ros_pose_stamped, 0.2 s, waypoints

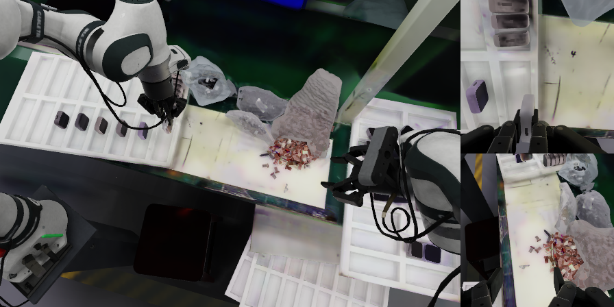R 536 -181 195, -10 63 -77, 99 16 -1, 66. L 438 267 109, -22 -14 -97, 45 -89 3, 16. Camera 245 -95 853, 27 20 -94, 58 -81 0
right_pose: {position: {x: 0.5363, y: -0.1810, z: 0.1948}, orientation: {x: -0.612, y: -0.714, z: -0.218, w: 0.259}}
right_gripper: {position: 0.0660}
left_pose: {position: {x: 0.4379, y: 0.2675, z: 0.1092}, orientation: {x: 0.966, y: 0.225, z: -0.122, w: 0.044}}
left_gripper: {position: 0.0157}

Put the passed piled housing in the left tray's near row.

right_pose: {position: {x: 0.5403, y: -0.2312, z: 0.1987}, orientation: {x: -0.602, y: -0.721, z: -0.220, w: 0.264}}
right_gripper: {position: 0.0665}
left_pose: {position: {x: 0.4201, y: 0.2897, z: 0.0951}, orientation: {x: 0.966, y: 0.228, z: -0.120, w: 0.028}}
left_gripper: {position: 0.0000}
